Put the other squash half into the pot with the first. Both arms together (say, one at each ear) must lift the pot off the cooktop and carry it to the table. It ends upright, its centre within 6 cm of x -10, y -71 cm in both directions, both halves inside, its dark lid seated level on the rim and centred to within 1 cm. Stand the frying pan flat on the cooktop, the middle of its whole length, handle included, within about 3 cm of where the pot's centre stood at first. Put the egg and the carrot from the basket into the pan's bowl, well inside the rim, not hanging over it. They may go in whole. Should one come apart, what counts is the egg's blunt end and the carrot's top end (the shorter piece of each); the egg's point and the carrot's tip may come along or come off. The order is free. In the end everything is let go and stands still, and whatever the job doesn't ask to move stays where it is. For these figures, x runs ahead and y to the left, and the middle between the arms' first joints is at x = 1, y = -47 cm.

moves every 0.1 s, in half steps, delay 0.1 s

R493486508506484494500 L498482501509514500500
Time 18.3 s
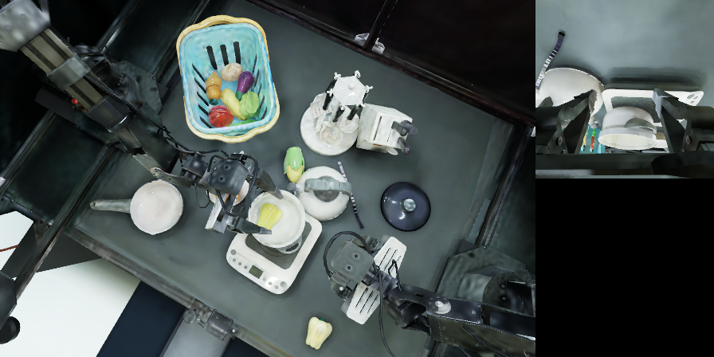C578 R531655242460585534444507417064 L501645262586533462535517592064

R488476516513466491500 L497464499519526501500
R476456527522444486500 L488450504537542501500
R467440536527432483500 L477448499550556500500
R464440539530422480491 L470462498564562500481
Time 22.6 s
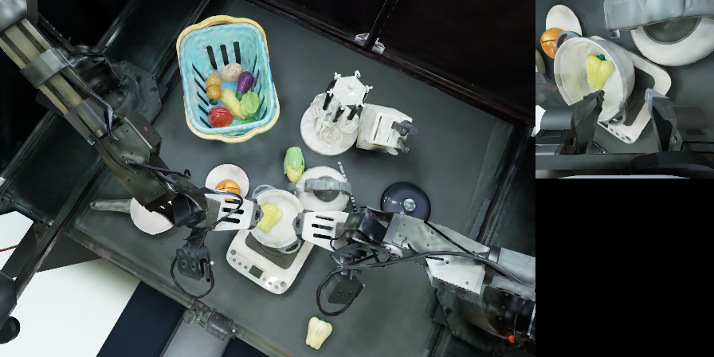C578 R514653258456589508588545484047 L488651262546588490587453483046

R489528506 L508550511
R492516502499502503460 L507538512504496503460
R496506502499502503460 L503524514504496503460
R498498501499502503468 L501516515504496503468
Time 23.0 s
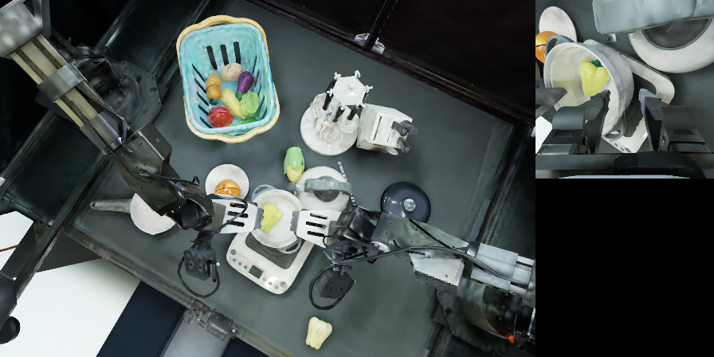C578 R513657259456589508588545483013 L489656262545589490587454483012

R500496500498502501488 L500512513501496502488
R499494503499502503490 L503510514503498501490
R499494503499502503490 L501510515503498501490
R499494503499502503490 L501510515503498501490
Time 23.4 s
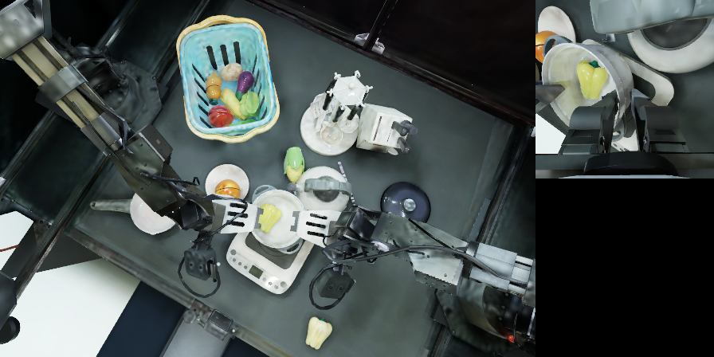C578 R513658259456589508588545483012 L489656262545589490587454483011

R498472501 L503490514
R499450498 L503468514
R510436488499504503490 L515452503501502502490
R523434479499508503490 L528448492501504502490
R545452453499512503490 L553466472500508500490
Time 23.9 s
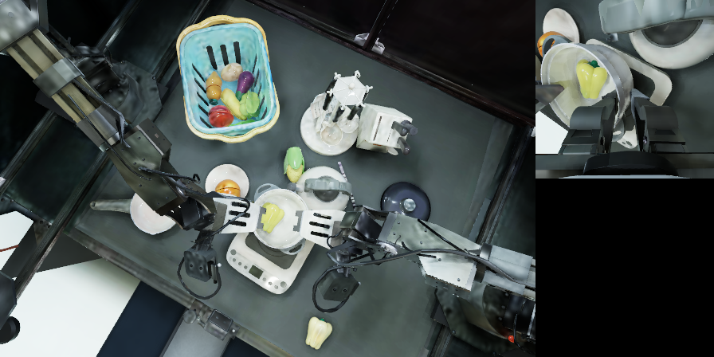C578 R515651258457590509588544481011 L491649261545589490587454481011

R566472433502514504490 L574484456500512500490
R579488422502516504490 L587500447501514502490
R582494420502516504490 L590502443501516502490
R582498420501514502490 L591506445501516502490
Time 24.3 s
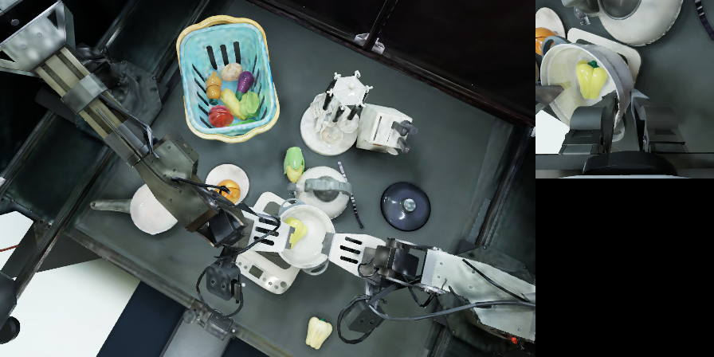C578 R528649245458590513585544471011 L505647251544589486585454473011

R582500420501514502490 L592504444500516500490
R582500420501514502490 L592504444500516500490
R582500420501514502490 L592502444500514500490
R581506423503514501490 L591506445500514500490
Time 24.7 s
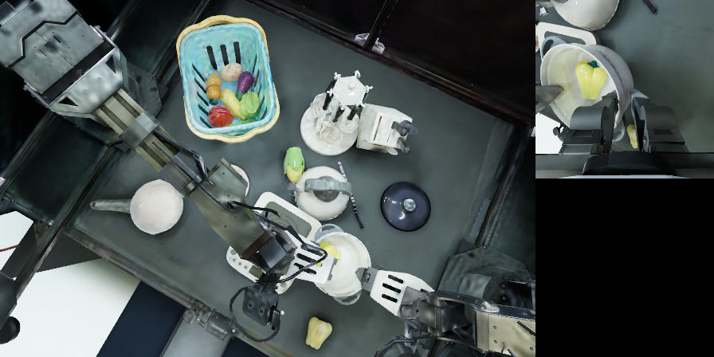C578 R542650233459590517582544463011 L519648241542589482582454465011

R579510426503514501490 L590510448501514502490
R558524444503508501490 L567524464501512502490
R538536464503504501490 L546536480501506502490
R517548484 L524548494
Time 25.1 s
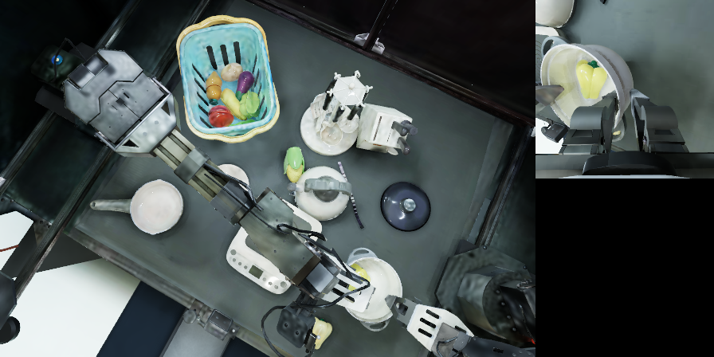C578 R554653222461589521578545456011 L533651232541589479578454458011

R505554493 L511552503
R499546498 L504546507
R496534497 L504536507
R497526499 L502528508
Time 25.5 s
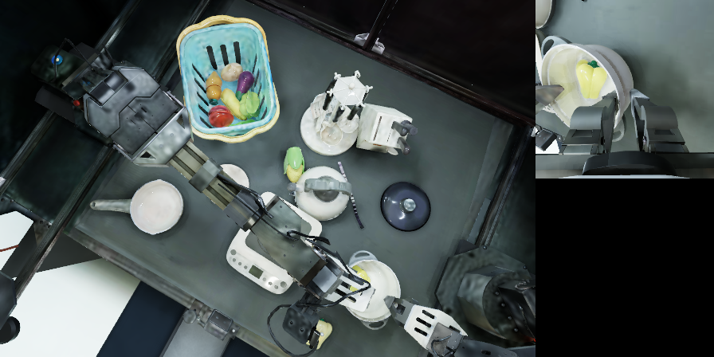C578 R556662220461589522578545455011 L535660231540589479578455457011

R497526499 L502524508
R497516499 L503518510
R497508499 L502510508
R497502499500498500536 L502502508500500500536
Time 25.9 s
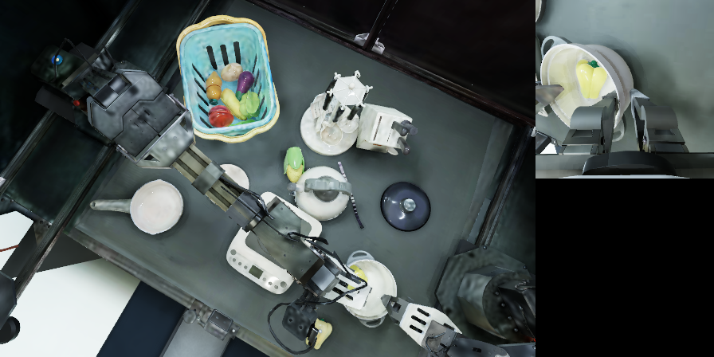C578 R556665220461589522578545455011 L535663231540589479578455457010

R497500499500498500536 L502502508500500500536
R498500501500500500527 L502500508500498500527
R498500501500502500508 L502498508500498500508
L500498509
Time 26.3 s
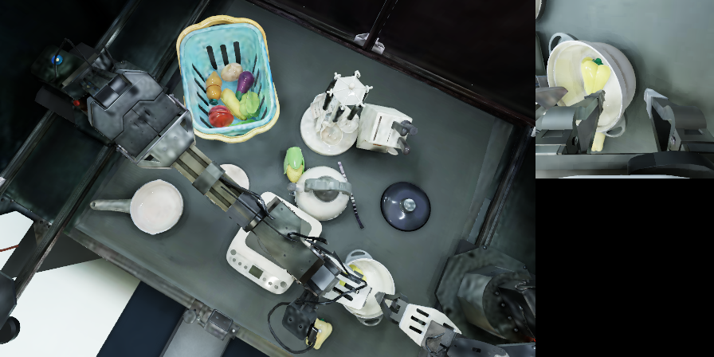C578 R556665220461589521578545457046 L535663231540589479577454456045

L501498511
L503500510
L503498510
L502496508
L501496506
L502498508
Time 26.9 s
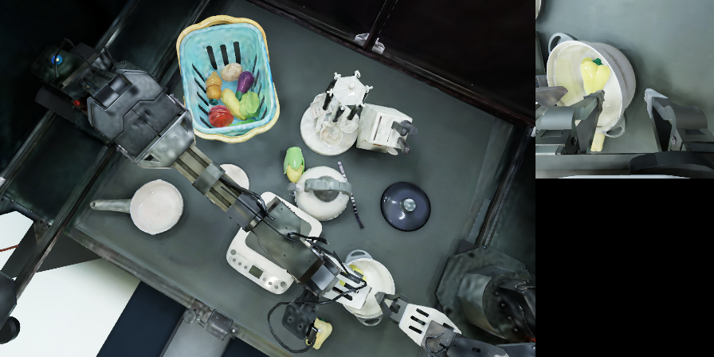C578 R556665220461589521578545457046 L535663231540589479577455456045

L500498509
L502496508
L501496506
L503494505
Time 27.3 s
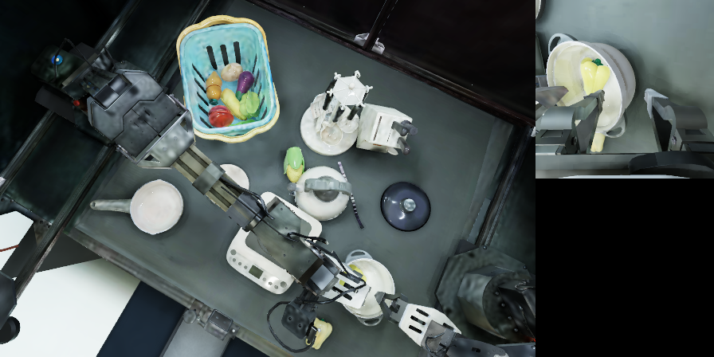C578 R556665220461589521578545456046 L535664231540589479577455456045

L501496506
L503494505
L501496506
L503494505
L503494505
L503494505
R502478499 L496464514
R503458496500498500500 L490434519497496499500
R503440494 L479404520
R502434492 L471390518496496500500
R499436489498498496500 L434416526492478506500
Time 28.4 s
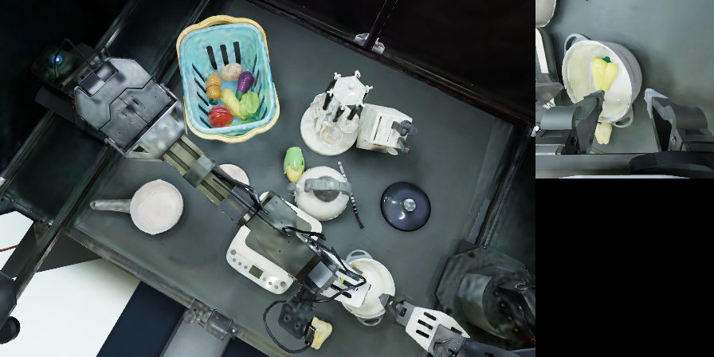C578 R556656220460589522578545456046 L532654234540589480578455457045

R492438486496498493500 L403446536489460513500
R467452477488500482507 L367472539485448519500
R446468470480502472507 L350482541484440522500
R429482470477504465509 L344490547486436525500
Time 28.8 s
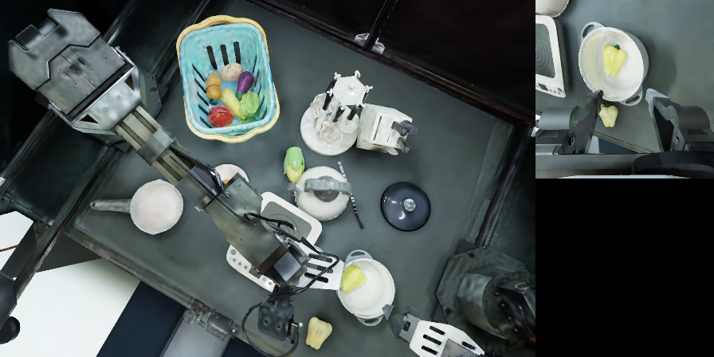C578 R551647216470594517583535456052 L511649240535592484592463488045

R423488466476504463506 L343494550486436525500
R427496464477504465507 L343498554488434524500
R433502468479502468505 L343500554490434524500
R449514477483502477505 L341502555493432524500
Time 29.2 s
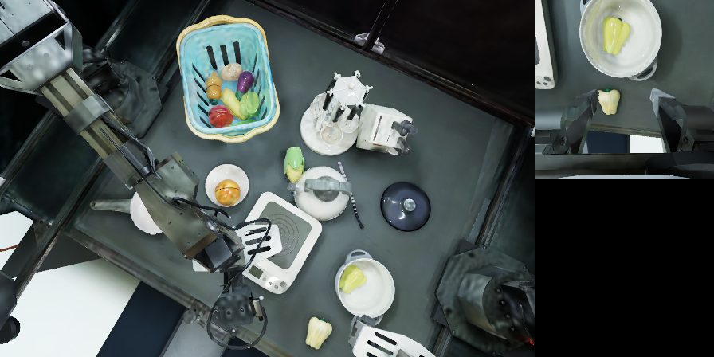C578 R539647209492600505587509452061 L484649248526596488592479532045

R465524485487502484500 L341502555494432523500
R480516492494500492500 L342504557498432522500
R489504497 L344506556501432520500
R496496500 L343508559503432519500
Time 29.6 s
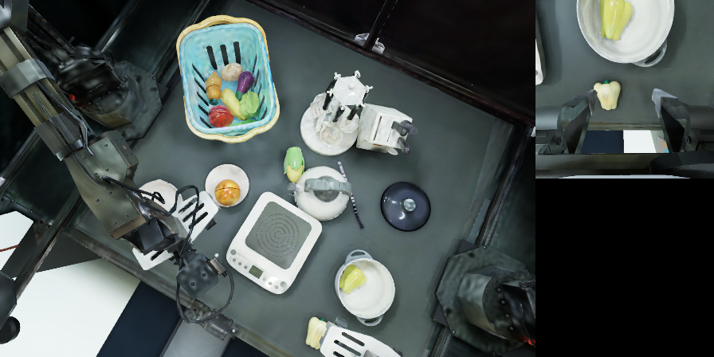C578 R534651207500600500587500451063 L456649257516598493570493571045

R498494501 L343508559503432519500
R498494501 L345510558503432519500
R501494502 L346516559503430519500
R501494502 L366538555506436515500
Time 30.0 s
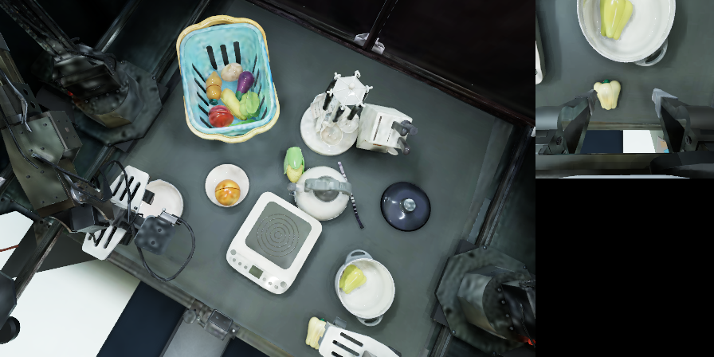C578 R534651207500600500587500451063 L429649265507600497531501595045

R499494503 L386556549508444514500
R499494503 L428570536507464510500
R499494503 L463572524507480505500
R500498500 L489546513505492502500
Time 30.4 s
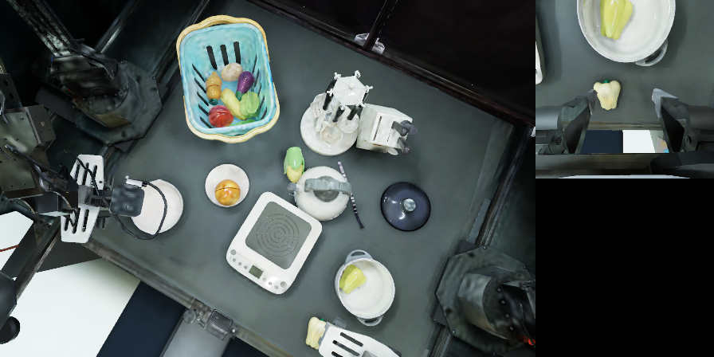C578 R534651207500600500587500451063 L414658269500600498505502600045

R502502499 L499516503500498500500
L500506504
L499506507
R504500500 L500508509
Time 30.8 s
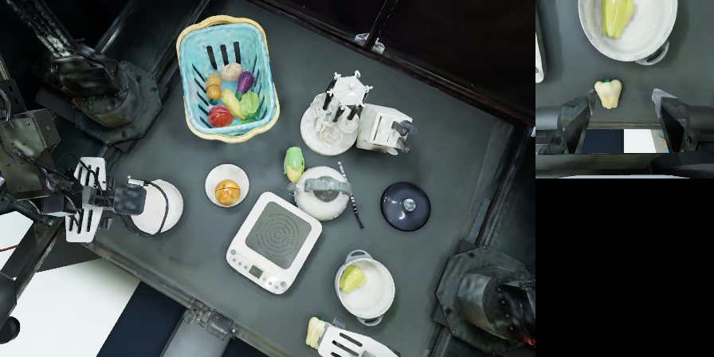C578 R534651207499600500587501451063 L414659268500600497504503600045

R506500499 L500508509
R504500500 L499508512
R505500502 L499508512
R505500502 L499508512
R505500502 L499508512
L499508512
L500506509
L500506509
L500506509
L501506506
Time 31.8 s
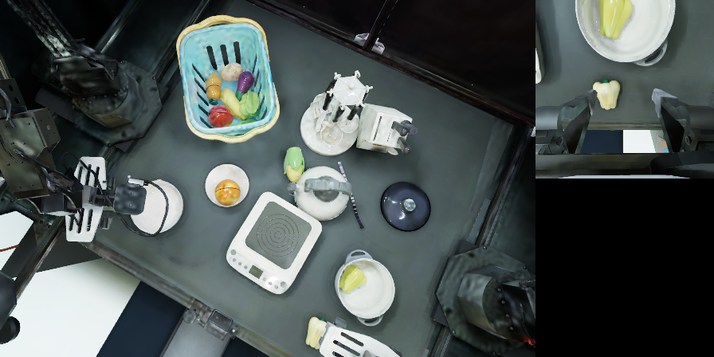C578 R535651207499600500587500451063 L413660269500600497504503600045

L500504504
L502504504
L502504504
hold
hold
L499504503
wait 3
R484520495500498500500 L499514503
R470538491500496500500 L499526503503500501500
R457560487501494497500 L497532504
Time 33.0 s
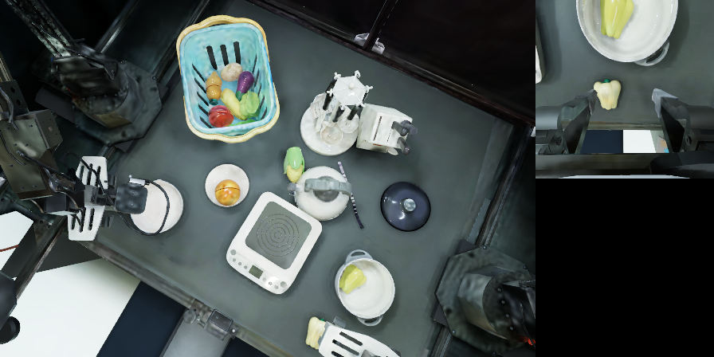C578 R533654207500600500588500452063 L413662270500600499504501600045

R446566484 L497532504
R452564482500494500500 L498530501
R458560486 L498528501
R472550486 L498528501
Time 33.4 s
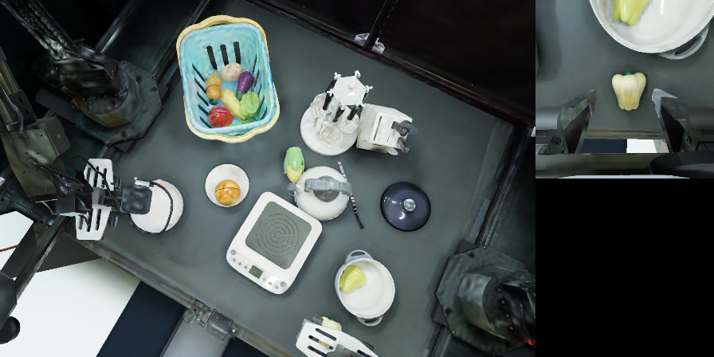C578 R526665206501600500589499454063 L413668270500600500504500600045

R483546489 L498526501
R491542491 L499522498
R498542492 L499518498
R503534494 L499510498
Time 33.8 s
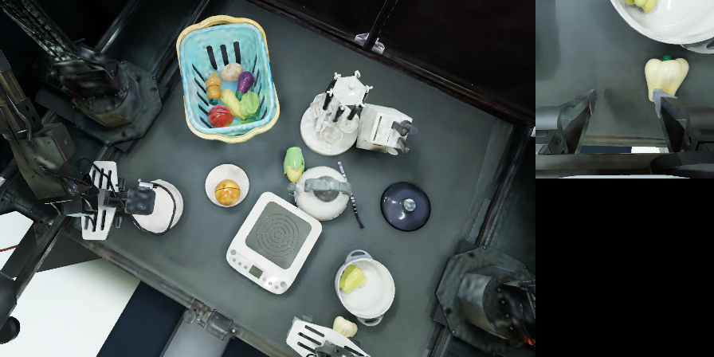C578 R523672205499600499589501454063 L413671270500600500504500600045

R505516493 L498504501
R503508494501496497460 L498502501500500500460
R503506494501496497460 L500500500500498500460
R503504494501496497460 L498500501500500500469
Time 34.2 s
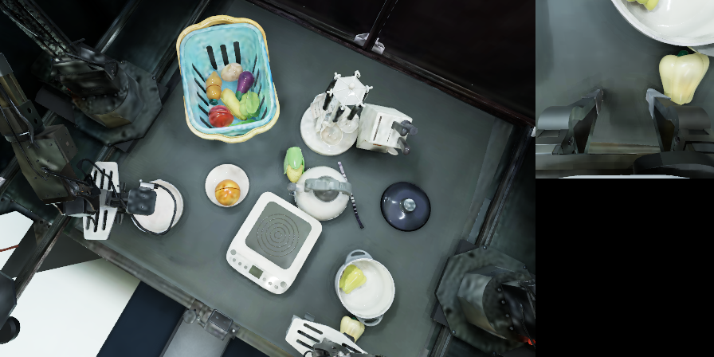C578 R523674205500600500589500454030 L413672270500600500504500600025

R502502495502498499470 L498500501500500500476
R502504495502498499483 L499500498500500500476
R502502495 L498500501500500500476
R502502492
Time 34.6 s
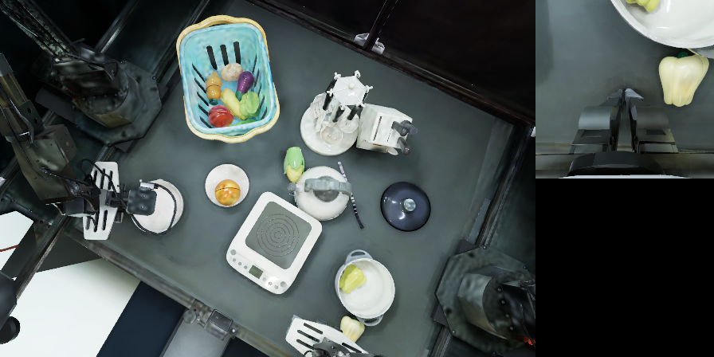C578 R523674205500600500589500454000 L413672270500600500504500600025

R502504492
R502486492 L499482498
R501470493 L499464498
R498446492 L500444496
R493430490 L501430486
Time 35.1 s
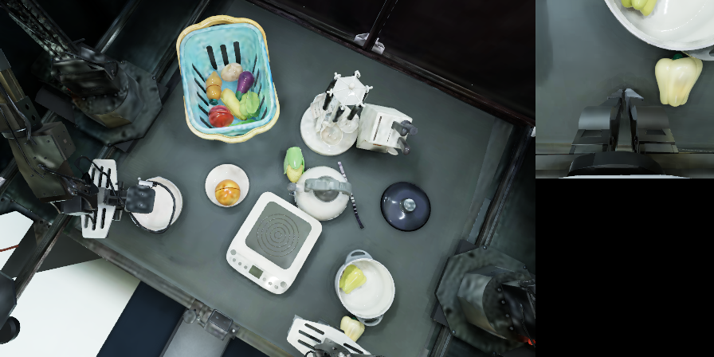C578 R524670206502600500589499454000 L413668272500600502504498600025

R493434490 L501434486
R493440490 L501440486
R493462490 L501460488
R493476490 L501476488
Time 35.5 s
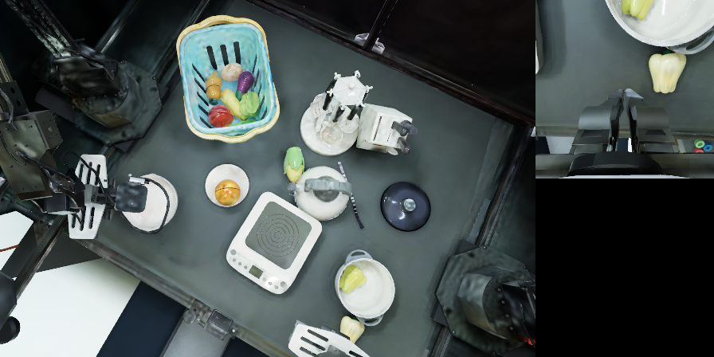C578 R524662206502600501589499454000 L413659271500600502504498600025

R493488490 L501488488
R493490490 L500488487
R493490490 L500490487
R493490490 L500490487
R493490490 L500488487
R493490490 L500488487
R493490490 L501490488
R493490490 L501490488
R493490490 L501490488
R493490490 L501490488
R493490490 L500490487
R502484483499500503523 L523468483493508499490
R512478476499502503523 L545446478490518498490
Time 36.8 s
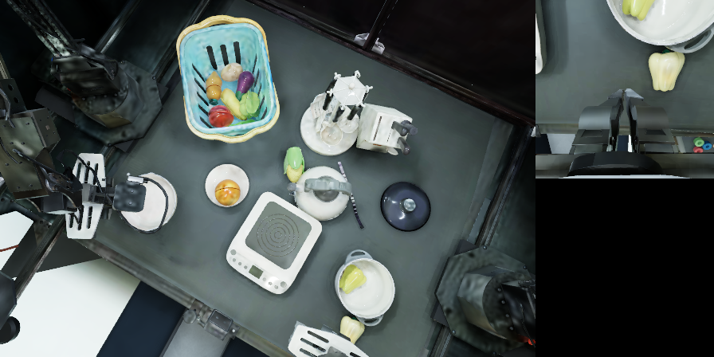C578 R524661205501600500589499454007 L414658271500600502507498600025

R520478474499502503537 L587438481492530498490
R524480473498502501523 L617438485491540496490
R525482475498502501531 L642454490491544496490
R526486477498502501521 L655470492493546495490
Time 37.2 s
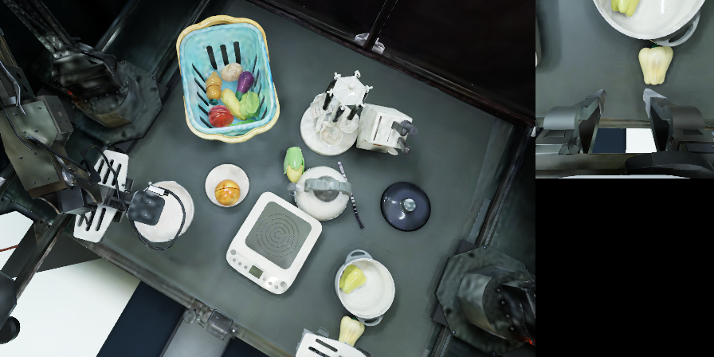C578 R527658203500600500588500453048 L428650270501600499529501596025

R517490482498500501511 L661482491493546495490
R510496488 L664486492492546493490
R505496493 L664486492492546493490
R503498494 L664486492492544493490
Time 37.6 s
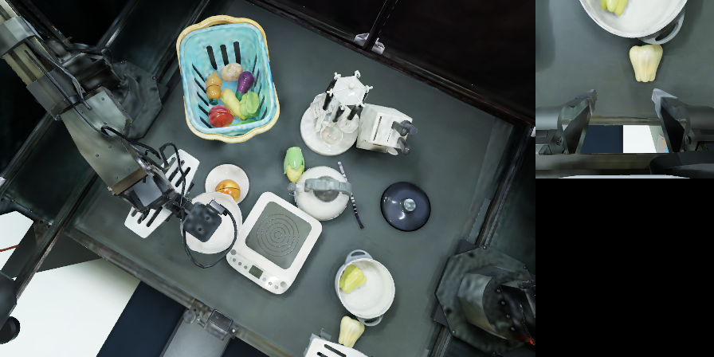C578 R529657201500600499588499452063 L459649271503600497562501579025

R502498492 L664490492492546493490
R502498492 L664492494491546491490
R502498492 L646516493491544491490
R502498492 L628534493491540491490
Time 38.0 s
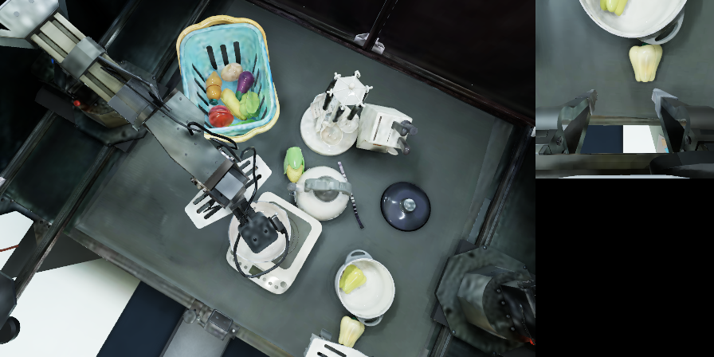C578 R529657201500600499588500452063 L486651272503600494584500555025

R502498492 L584544492494524492490
R502498492 L550546492494510494490
R502498492 L526534489494504494490
R502498492 L515522490495502496490
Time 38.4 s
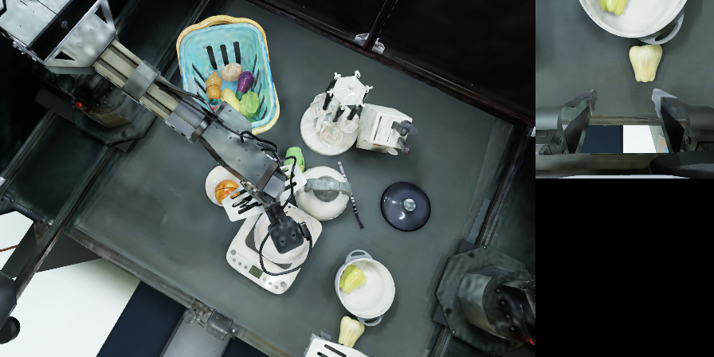C578 R529657201500600499588500452063 L496661271504600493590499544025

R503498494 L510508493495500496490
R503498494 L506498494
R502498492 L506492494496498497516
R503498494 L504490495496498497516
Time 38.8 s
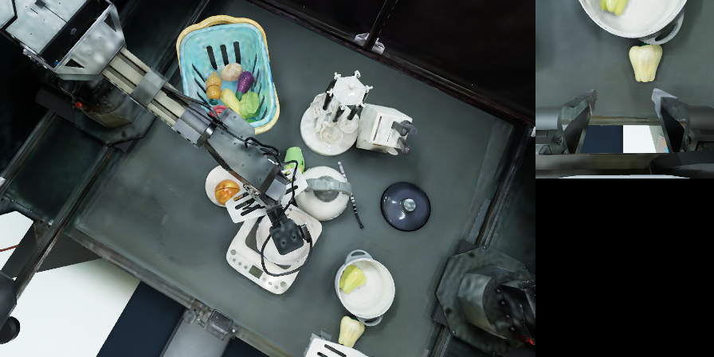C578 R529657201500600499588499452063 L496663271504600493590499544026

R502498492 L504490495496498497513
R501498493 L504490495
R502498492 L506490494
R502498492 L506490494
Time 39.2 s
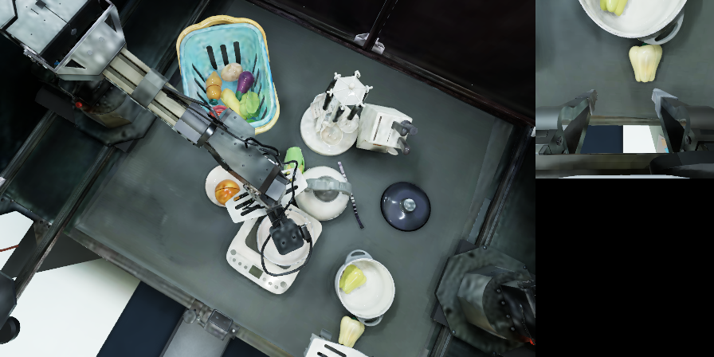C578 R529657201500600499588499452063 L496664271504600493590499544039

R502498492 L504490495
R502500495 L500494496497498499500
R503500496 L496500497
R504502498 L498498496
R502500495 L501494497
R502498495 L503492496
R503498496 L504490495
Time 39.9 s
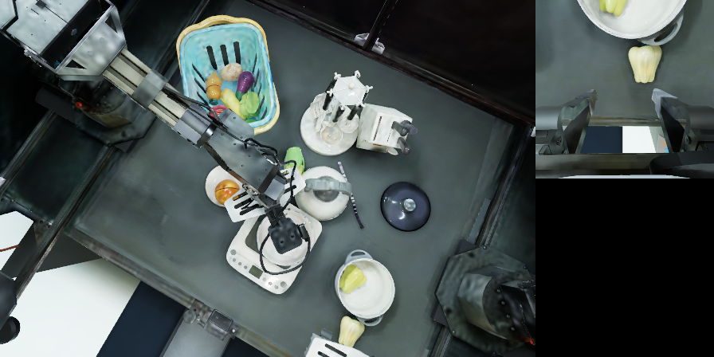C578 R530657201500600499588499452063 L495665272504600493590500544039

R502498495 L504490495
R502498495 L503490494
R502498495 L504490495
R502500495 L504490495
R502498495 L504490495
R500498496 L504490495
R502498495 L503490496
R502498495 L504490495
R500498496 L504490495
L504490495
R515512499 L504458495
R529524503 L504426495496498497500
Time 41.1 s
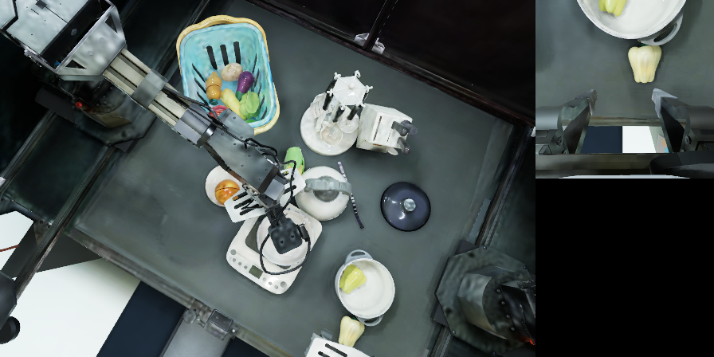C578 R530657201500600499588499452063 L495665272503600493590500544039

R537532505 L502398512495502498500
R540536506503500501500 L497386529493506499500
R537538505 L486382562496510505500
R535540506 L476378587496512509500
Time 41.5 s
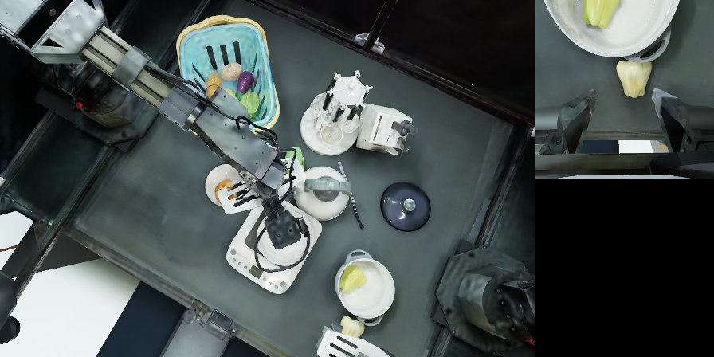C578 R536663203500600500588500452063 L493651275500600493591503542039

R526538502 L463394610496512514500
R518536500501498497500 L457414623497512515500
R511534499 L447448635497514515500
R511538499 L443472639497514515500
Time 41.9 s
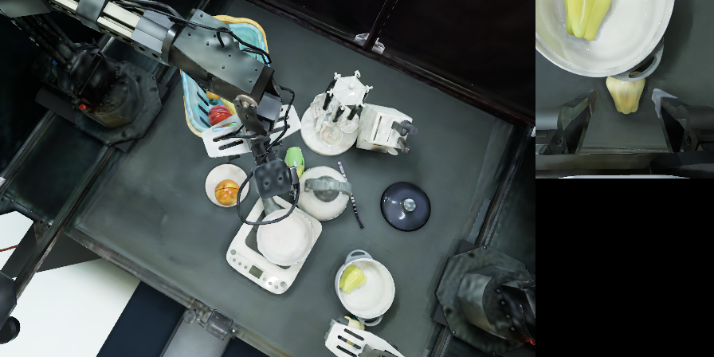C578 R540669204500600500588500452063 L485635298489599493594513531039

R508534498 L442486642498512517500
R505528497 L440492643498512517500
R505520497 L441498645498512517500
R506514499 L441502645498512517500
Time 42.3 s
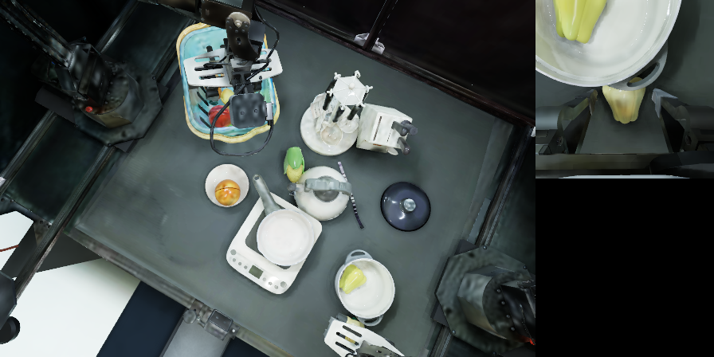C578 R540673204500600500588500452063 L475634324478597493595523522039

R506510499 L447520626498510517505
R505508497 L454536606497510515505
R507508496 L472550562498506510500
R507508496 L485558531499502507500
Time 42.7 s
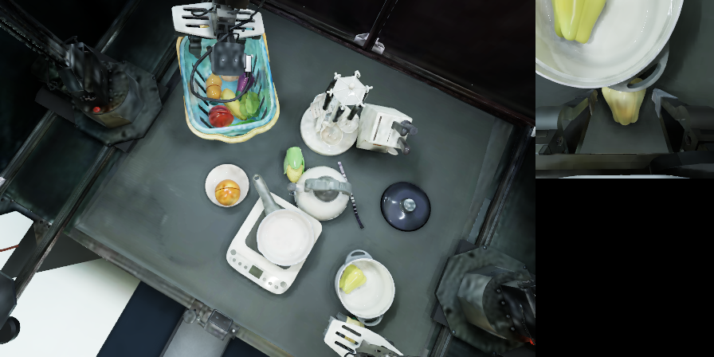C578 R540674204500600500588500452063 L467638344469595494594531516044

R505506497501500497460 L494540510
R505506497501500497460 L496520502
R505506497501498497460 L496508502
R505506497501498497460 L496504502
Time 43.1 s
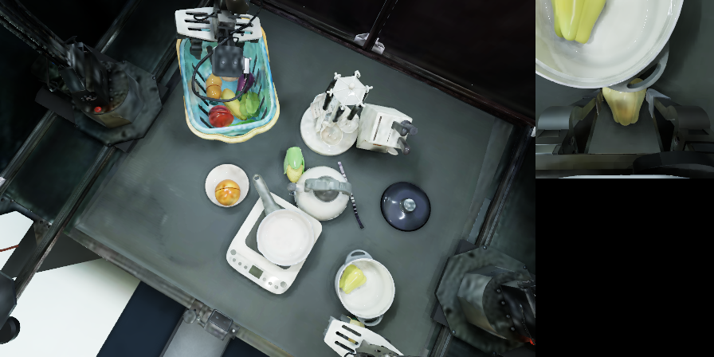C578 R540674204500600500588500452049 L467643345469595494593532516044

R505506497501500497460 L496504502
R502486490 L498502501
R498466483 L500502500500502500500
R493440479
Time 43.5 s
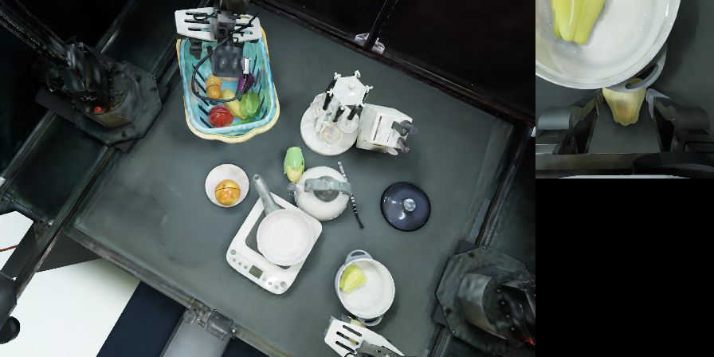C578 R541672203502600500588499452049 L467643345468595495593532516044

R491424480
R492424484
R493430488
R494456489
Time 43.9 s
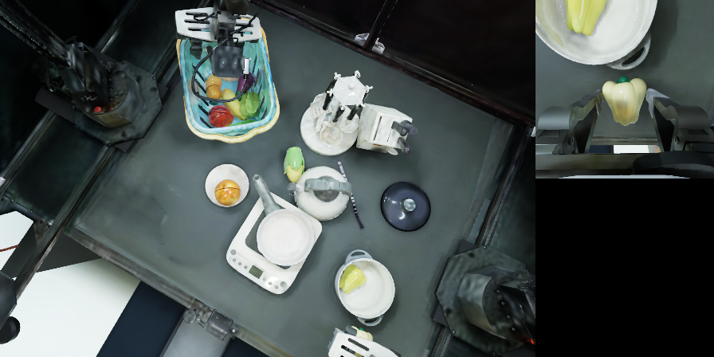C578 R541660202502600500588499452049 L467643345469595495594532516044

R495478491
R494492494
R494494492
R492494493
